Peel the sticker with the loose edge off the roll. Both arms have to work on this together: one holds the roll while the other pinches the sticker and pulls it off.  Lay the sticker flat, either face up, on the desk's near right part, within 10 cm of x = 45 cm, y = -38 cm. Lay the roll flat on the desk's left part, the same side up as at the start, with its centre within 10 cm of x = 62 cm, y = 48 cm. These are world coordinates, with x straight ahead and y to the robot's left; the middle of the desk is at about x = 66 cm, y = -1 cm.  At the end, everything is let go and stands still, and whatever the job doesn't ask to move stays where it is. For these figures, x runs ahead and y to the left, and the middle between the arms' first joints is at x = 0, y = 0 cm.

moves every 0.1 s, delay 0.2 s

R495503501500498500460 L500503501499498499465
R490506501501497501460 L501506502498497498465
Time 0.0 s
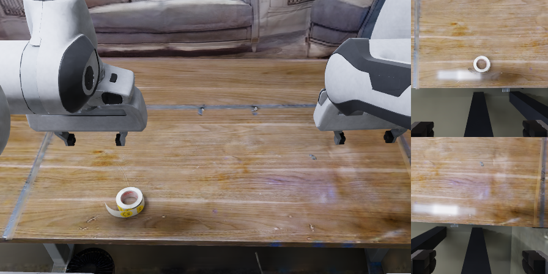C546 R572635377502600500600498503079e572551261 L448636377501600500600499500079e446551261

R474516503502491502471 L502514506495492496482
R460526504503487502492 L502522509491487494500
R442540505503481504508 L503533515487481491505
R431549505503477504500 L504541520484477488500
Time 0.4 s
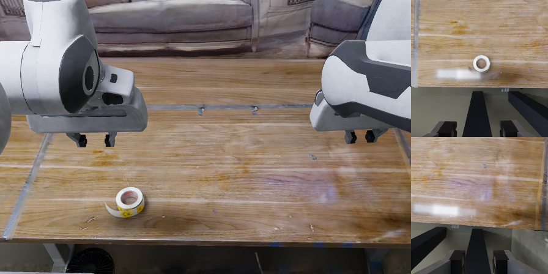C546 R568636378501600503600499509031e573550263 L448638377503600497600497504044e446550265

R425554506503474505500 L503547524482474487500
R424556507503474505500 L503551527480473487500
R424556508503473505500 L503552529479472487500
R424557509503473505500 L503552529479471487500
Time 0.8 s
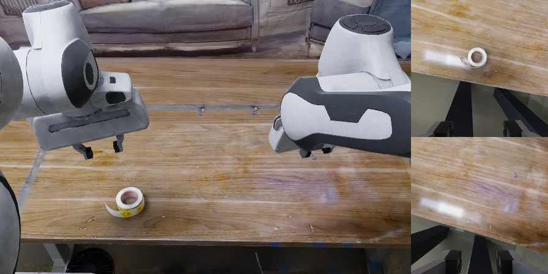C546 R546649379496600508595501532031e575547272 L450648380518597485595487528044e446546280

R424557509503473504500 L503553530480471487500
R423558510503474504500 L503553529480471487500
R422557512503474504500 L503552529479472487500
R420558514502473504500 L503552528479472487500
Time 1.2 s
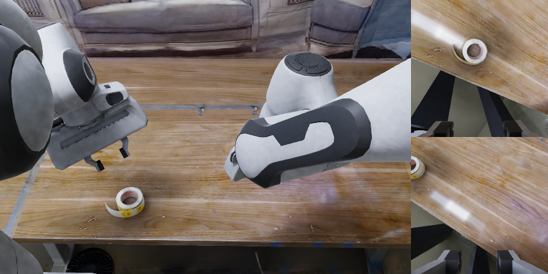C546 R524663380489599512582502557031e570545290 L452662386537590475581482556044e445545303

R420559515502473504500 L504551527479472486500
R419560516503473504500 L504550526478473485500
R421560515503474504500 L504547525479474486500
R423559515503475504500 L503544524480476486500
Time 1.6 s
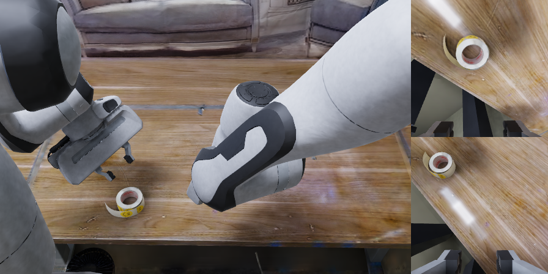C546 R502676382481597513563502578032e558548311 L453676393556579473559485579044e443550324

R430555514503478504500 L503539522483478488500
R437550513503480504500 L503534520485481489500
R448542512502484503500 L503528517487484490500
R456536510502486503500 L504522515489487491500
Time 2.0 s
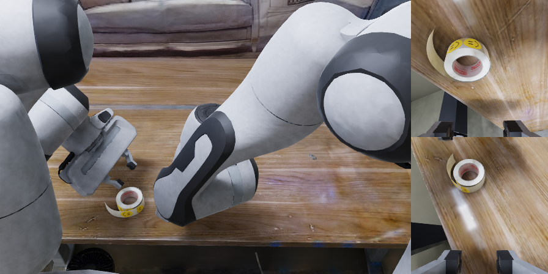C546 R481690384475596511543501590032e546557328 L453688398570568476538493592044e441558340

R467527508502489502500 L503516512492490493500
R476520506502492502500 L503511510493492494500
R485514504501495501500 L504506507495495495500
R490510502501496501500 L504502505497497496500
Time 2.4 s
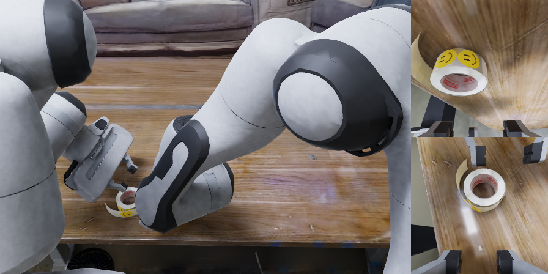C546 R471697386472595509533500594032e540564336 L453694401575562479528498596044e439564347

R494507501 L504500504498498496500
R495506500 L503500503498498497500
R496506500 L503500503498498497500
R496506500 L502501502498498497500
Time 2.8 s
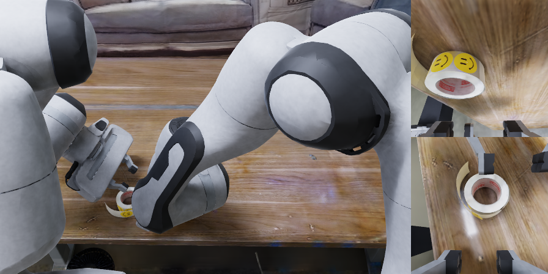C546 R470698387471595509532500595032e538566338 L454694402577561479527499596044e439565348

R497506500 L501501501
R498505501
R499503501
hold
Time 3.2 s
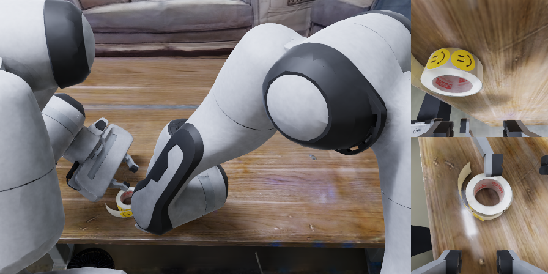C546 R469700386471595509530500595032e538567339 L454695402579558479525500597044e438566349

hold
R501498501
R501498500
hold
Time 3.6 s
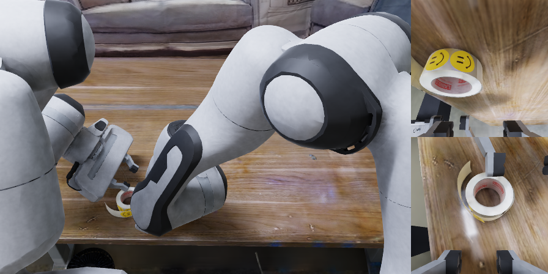C546 R468700387471595509530500595032e537567339 L454695402579558479525500597044e438566349

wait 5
R499503500 L501505500
R498506500 L502511500
R494513501 L503518500
R491519501 L503523501500499501500
R489522502 L502525502
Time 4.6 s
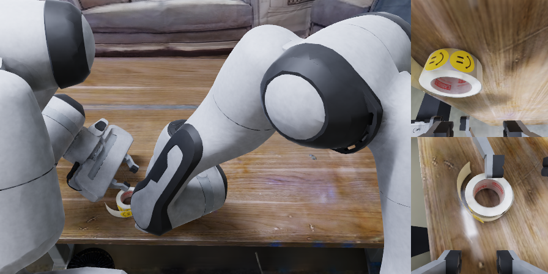C546 R468700387471595509530500596032e537568340 L455695402579558479525501597044e438567350

R489519503 L500522503
R490518504 L499520503
R491516504 L498517502503501502500
R492515505 L498516502503501502500
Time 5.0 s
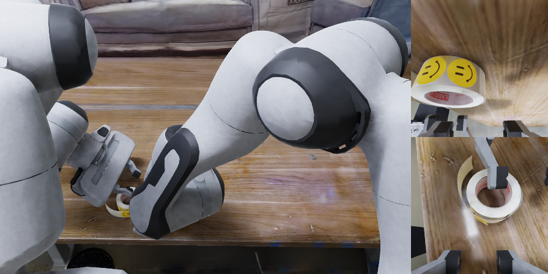C546 R466704386470595508529501596032e536571342 L456700402580557479524503597044e438569352

R492515505 L498516502503501502500
R493512504 L498514502503501501500
R493512504 L498515501503501501500
R494511504 L498516501503501502500
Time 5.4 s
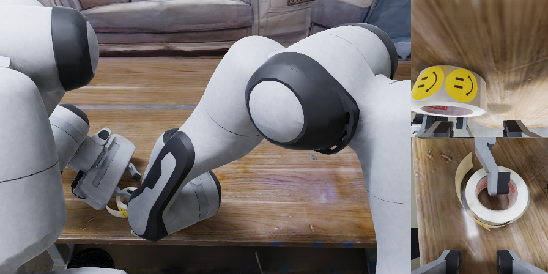C546 R465707387470595508529501596032e534573343 L455702401579557479524503597044e437570354

R495510504 L498515501503501502500
R496508504 L498513501503501502500
R497507503 L498510502503501501500
R497506503 L498509503503501501495
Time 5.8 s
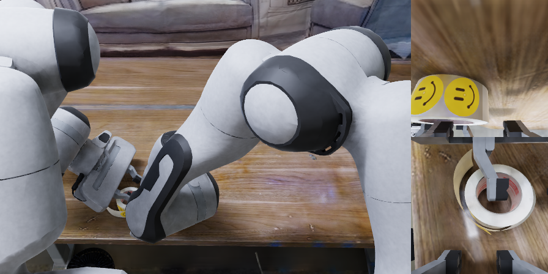C546 R464709387470595508529501596032e533574344 L455704401579557479524503597044e437571354

R497505503 L498508503503500501495
R497504502 L498508502503500501491
R498503501 L498507501503500501491
R499502500 L498505501502501501491
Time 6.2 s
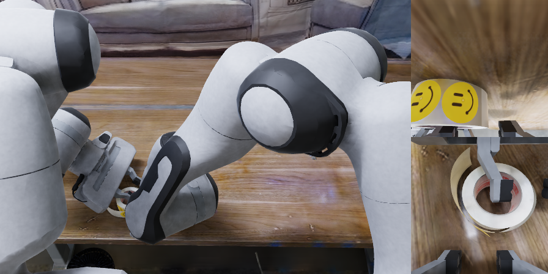C546 R464710387471595509529500596032e532575344 L455705401579558479524502597034e437572355

L499502501501500501491
L500500501500500501491
L500499500500500501493
L500499500500500500495
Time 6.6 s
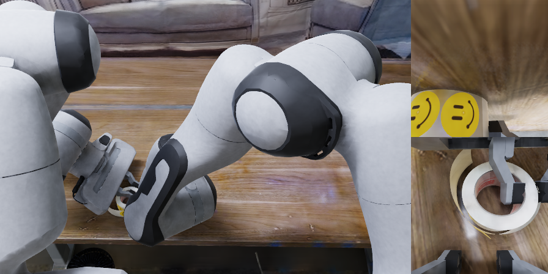C546 R463710387471595509530500595032e531576344 L455706401579558480525500597015e437573356

L500499500500500500495
L500499500500500500506
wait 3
R497499501
R494499502500501500500
R492499502500502500500
R490500502500503500500
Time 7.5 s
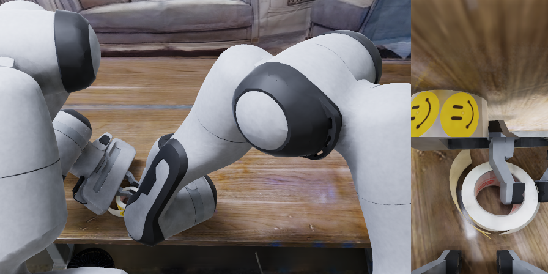C546 R463710388470595510530500595032e531576344 L455706401579558480525500597015e437573356

R489501502499503499500
R492502502
R495503501
R498503501
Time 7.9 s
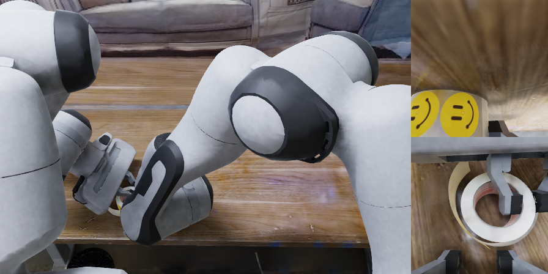C546 R460709388470595511532499595032e529576343 L455706402579558480525500597015e437573356

R499503500
R499503500
R499503499
R499502500
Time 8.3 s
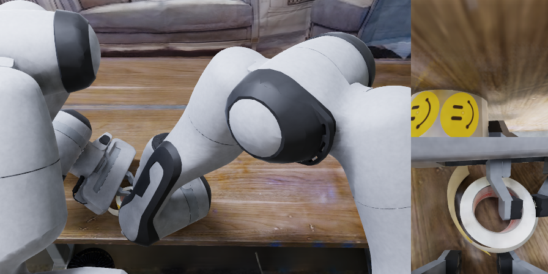C546 R460709389471595511533499594032e529576342 L455706402579558480525500597015e437573356

hold
hold
hold
hold
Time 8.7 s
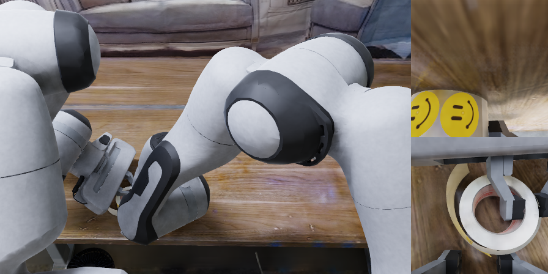C546 R460710389471595510533500594032e528577342 L455706402579558480524500597015e437573355

hold
hold
R500500500501500500495
R500500500501500500495
